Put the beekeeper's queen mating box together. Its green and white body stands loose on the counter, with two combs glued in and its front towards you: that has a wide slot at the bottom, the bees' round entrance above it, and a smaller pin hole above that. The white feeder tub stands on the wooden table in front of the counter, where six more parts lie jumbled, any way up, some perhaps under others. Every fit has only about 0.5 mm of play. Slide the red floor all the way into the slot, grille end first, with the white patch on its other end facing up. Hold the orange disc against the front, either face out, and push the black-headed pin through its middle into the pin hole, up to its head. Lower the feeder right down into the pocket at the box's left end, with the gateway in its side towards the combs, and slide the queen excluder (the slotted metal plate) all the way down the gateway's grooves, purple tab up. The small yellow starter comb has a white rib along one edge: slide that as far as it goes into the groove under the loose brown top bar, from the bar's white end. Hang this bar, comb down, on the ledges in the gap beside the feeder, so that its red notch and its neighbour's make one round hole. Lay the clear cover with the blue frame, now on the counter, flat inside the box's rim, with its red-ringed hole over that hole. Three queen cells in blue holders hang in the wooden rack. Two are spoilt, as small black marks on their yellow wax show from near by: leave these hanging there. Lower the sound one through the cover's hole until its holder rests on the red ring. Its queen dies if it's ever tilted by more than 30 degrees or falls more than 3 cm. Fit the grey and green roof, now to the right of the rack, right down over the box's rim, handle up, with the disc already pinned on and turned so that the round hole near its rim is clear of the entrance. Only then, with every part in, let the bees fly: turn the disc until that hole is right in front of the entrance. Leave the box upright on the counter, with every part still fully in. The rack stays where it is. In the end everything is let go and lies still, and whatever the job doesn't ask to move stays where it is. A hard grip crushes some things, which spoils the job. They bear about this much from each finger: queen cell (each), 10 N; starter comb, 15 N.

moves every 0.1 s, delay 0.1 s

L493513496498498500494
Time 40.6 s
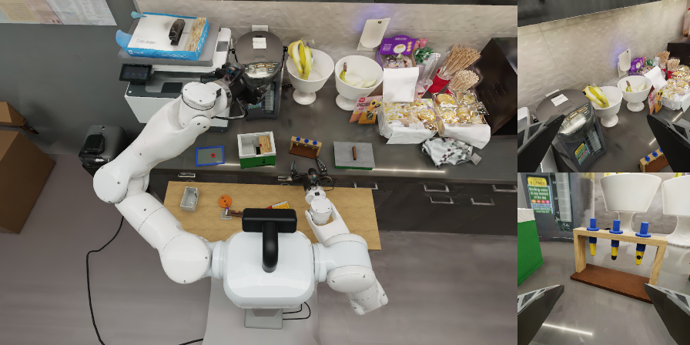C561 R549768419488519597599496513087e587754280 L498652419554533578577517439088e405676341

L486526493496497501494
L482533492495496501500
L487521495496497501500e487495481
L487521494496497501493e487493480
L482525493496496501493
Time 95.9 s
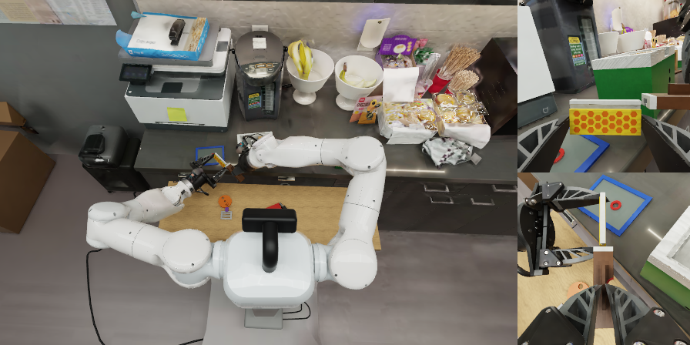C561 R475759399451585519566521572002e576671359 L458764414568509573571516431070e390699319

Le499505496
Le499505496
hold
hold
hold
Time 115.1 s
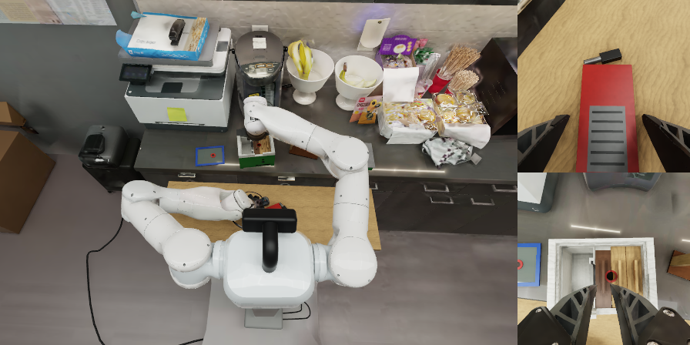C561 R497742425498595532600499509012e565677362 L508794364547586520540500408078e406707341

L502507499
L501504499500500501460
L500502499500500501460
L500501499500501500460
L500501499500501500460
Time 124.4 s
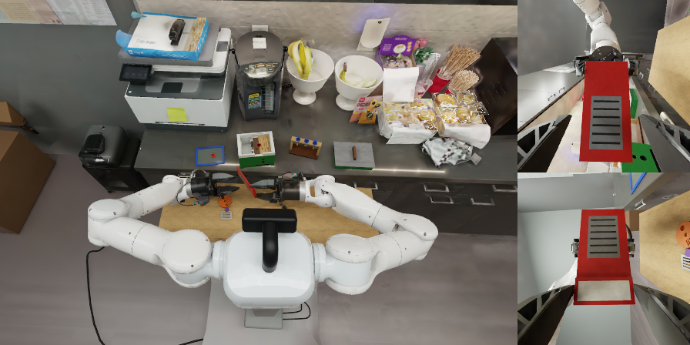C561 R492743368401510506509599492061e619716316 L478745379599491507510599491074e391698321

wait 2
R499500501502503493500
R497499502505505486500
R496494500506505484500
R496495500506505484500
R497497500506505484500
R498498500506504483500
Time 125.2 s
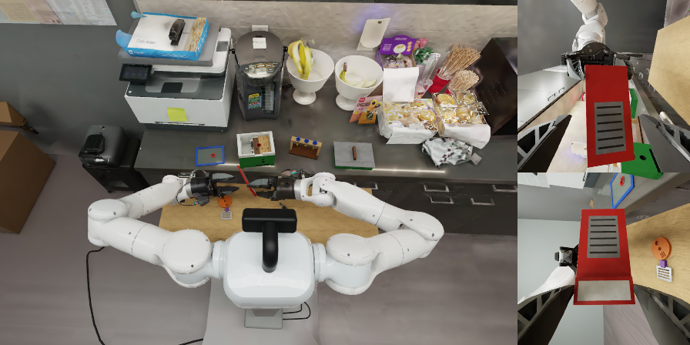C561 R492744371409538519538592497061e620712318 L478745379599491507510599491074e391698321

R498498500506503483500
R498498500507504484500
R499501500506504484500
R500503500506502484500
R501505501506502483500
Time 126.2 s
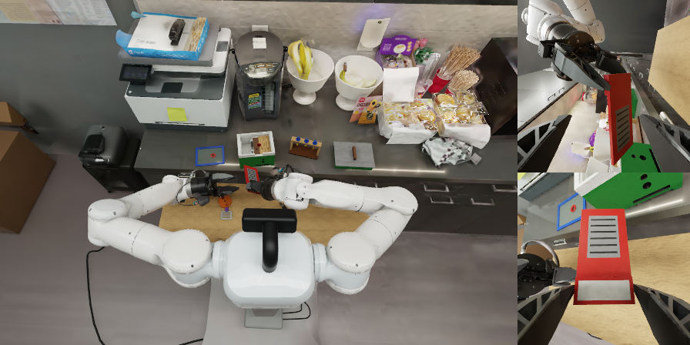C561 R495750373450577540585553504061e606712340 L478745379599491507510599491074e391698321

R510518503506501482500
R511520503506500482500
R512523504506500482500e478480521
R514525504506500482500e478476521
R517525506507499483500
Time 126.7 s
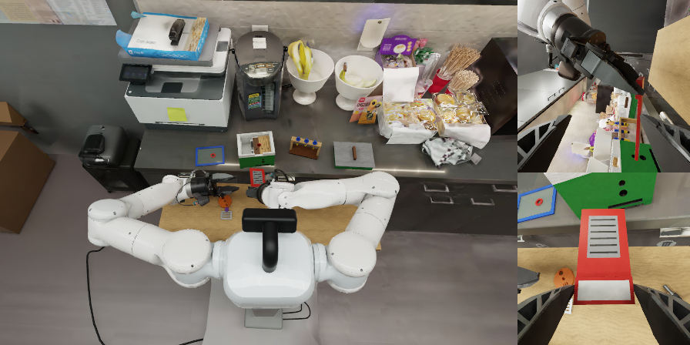C561 R501761376480584551598520507061e594707351 L478745379599491507510599491074e391698321

R515524504506498487500
R513521503504499490500e489487509
R509514502502499493500e489480509
R505508507502499495500
R502507508
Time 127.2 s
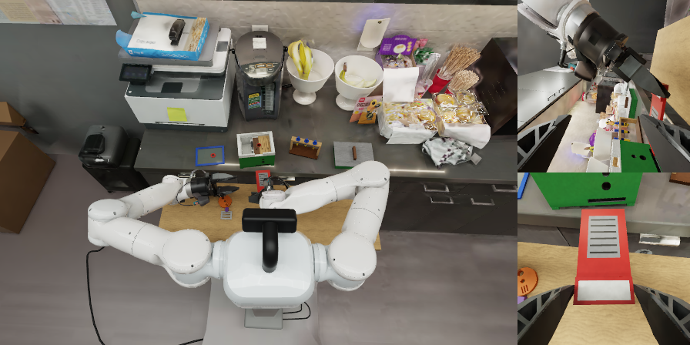C561 R506769378491582556599504509061e588700356 L478745379599491507510599491074e391698321

R501507508
R501506507501500499500e493480506
R502506506e491475507
R503503509502499497500
R503505507
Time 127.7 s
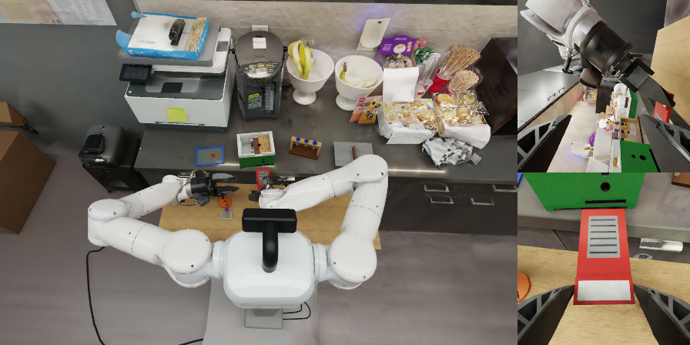C561 R506771381493582557600502510061e586694357 L478745379599491507510599491074e391698321

R501505505
R501503502e494487503
R501502500e494487503
R501500502
hold
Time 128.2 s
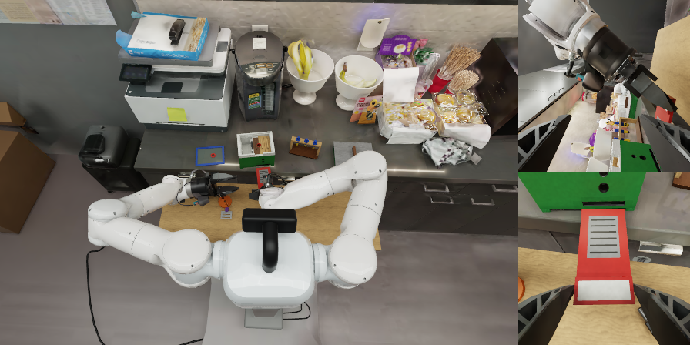C561 R507773383493582557599501510061e584690358 L478745379599491507510599491074e391698321

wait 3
R501501502
R501500506
R500500508e496488501
R501499507e494484502
R501498505
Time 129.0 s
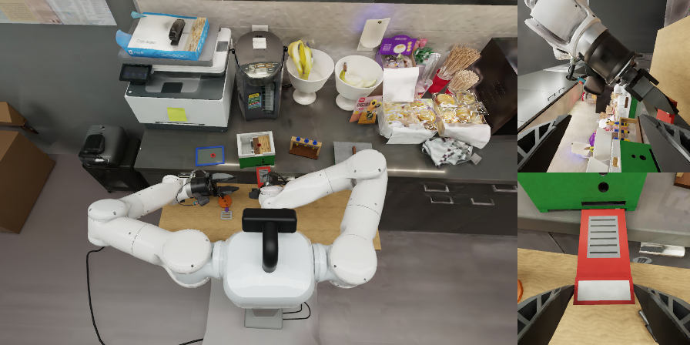C561 R507773385493582557599501510061e583689359 L478745379599491507510599491074e391698321

R501499503
R499500502
R499500502e494488502
Re494488501
R501498503
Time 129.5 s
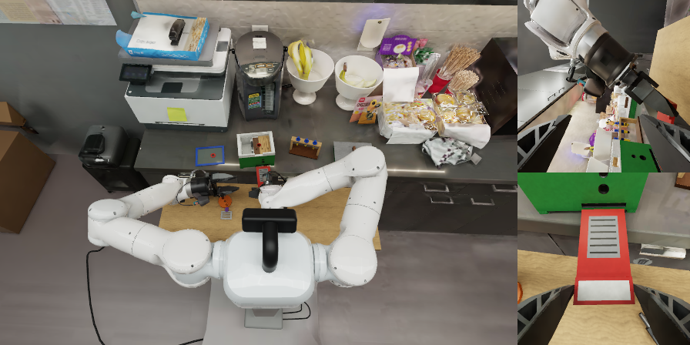C561 R507773386494582557599501510061e582685359 L478745379599491507510599491074e391698321

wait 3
R501499500
R501499499
hold
R501500500e496490501
R501500501e495488501
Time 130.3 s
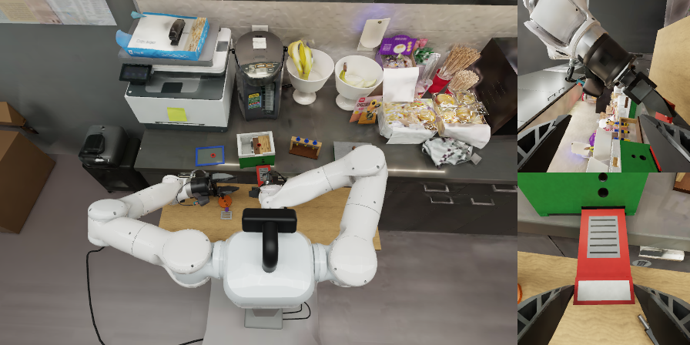C561 R507773386493582557599501510061e581684359 L478745379599491507510599491074e391698321

R500499503
hold
hold
hold
hold
hold
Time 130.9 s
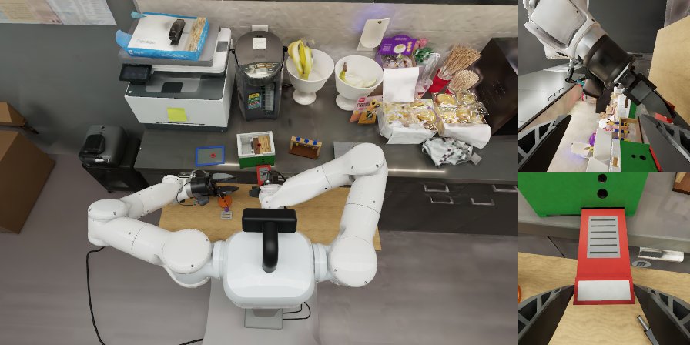C561 R507773386494582557599501510061e580681359 L478745379599491507510599491074e391698321

hold
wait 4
R500500501
R499500501
R500500502
Re495493500
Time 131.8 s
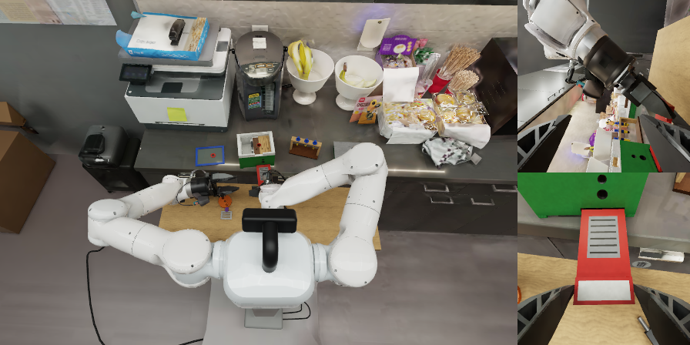C561 R507773387494582557599501510061e580680359 L478745379599491507510599491074e391698321

R500500502e495492500
R500499505
R499500506
R499500506
R500500502
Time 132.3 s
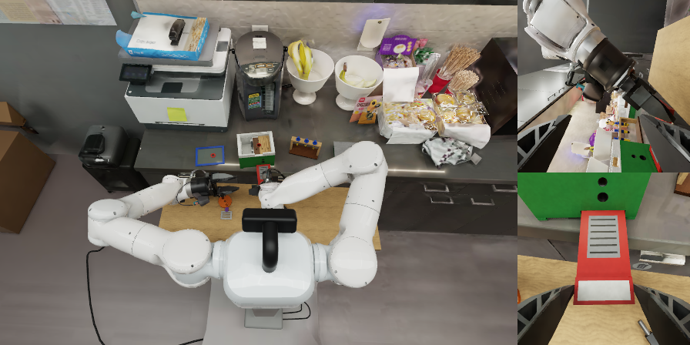C561 R507773388494582557599501510061e579679359 L478745379599491507510599491074e391698321

hold
hold
R499500507
R499500513
R499499515
R498499513
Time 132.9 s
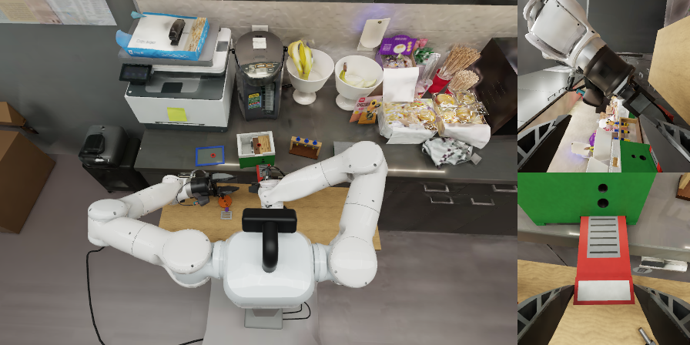C561 R506773391494582557599500511061e579679359 L478745379599491507510599491074e391698321

R499499512
R499499508
R499499507
R499499508
R498499509
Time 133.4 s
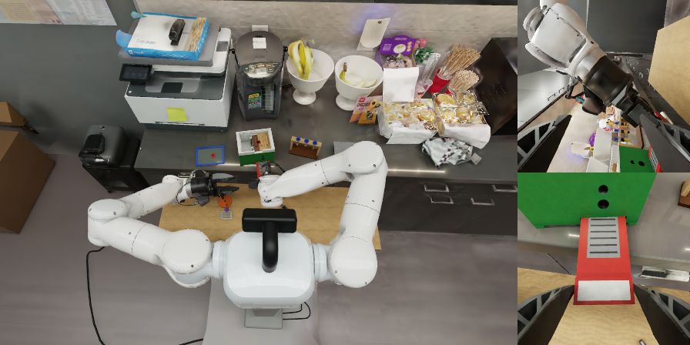C561 R506773395494582557599500511061e579679359 L478745379599491507510599491074e391698321

R498499509
R499499507
R499500504
hold
hold
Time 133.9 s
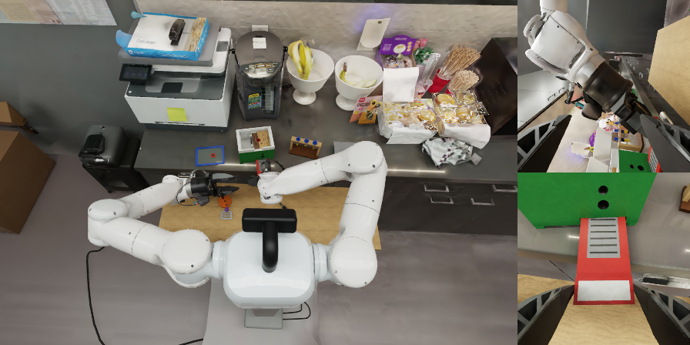C561 R506773398494582557599500510061e579679359 L478745379599491507510599491074e391698321

hold
R499499501500500500514
R499499501500500500511
R499500499499500500506
hold
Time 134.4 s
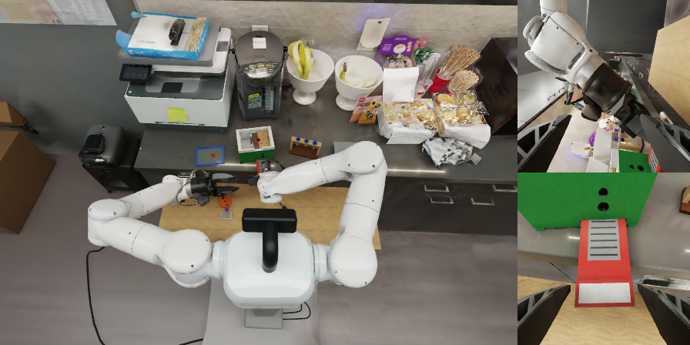C561 R506773399494582557599501510072e579679359 L478745379599491507510599491074e391698321

hold
hold
R501499491
R502498484
R503496481
R504495482
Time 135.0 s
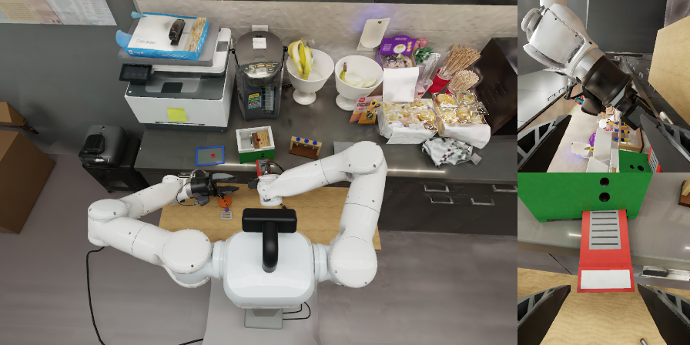C561 R506772393494582556600501510072e579679359 L478745379599491507510599491074e391698321

R502497489501500500460
R501498497501500500460
R501499501500500499460
R501500501500500499477
R500499501500500500490
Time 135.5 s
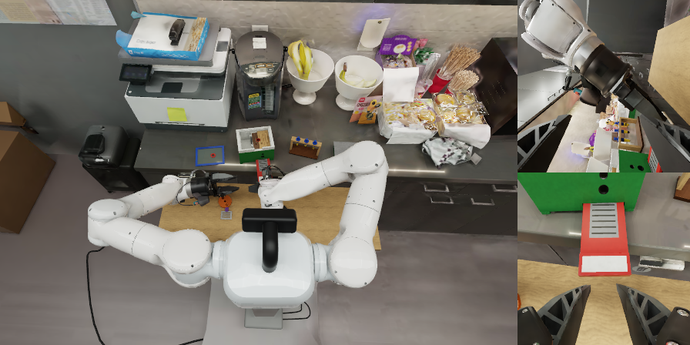C561 R507772390494582557599500510022e579678359 L478745379599491507510599491074e391698321

hold
hold
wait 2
R499500508
R498500515
R499500519
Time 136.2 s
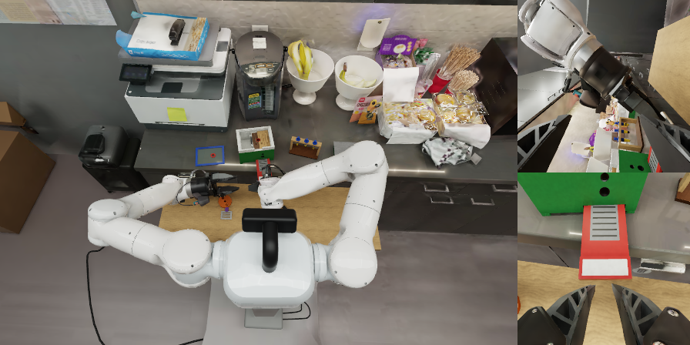C561 R506772392494582556599500511016e579678359 L478745379599491507510599491074e391698321

R498500520
R498500520
R498499518
R498500512e501507501
R498500510e501507501
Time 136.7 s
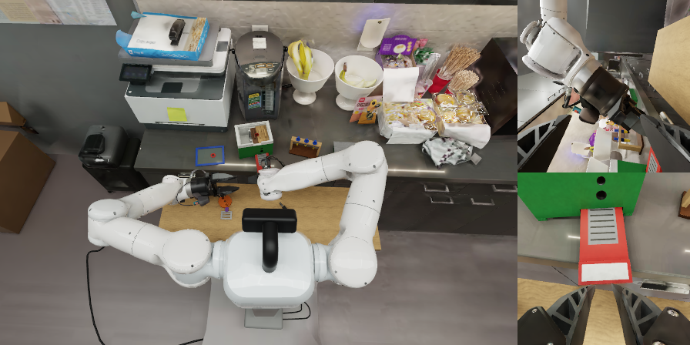C561 R506772401494582557599500511016e579679359 L478745379599491507510599491074e391698321

R498500510
R499499511
R498500509
R498500506
R498500506
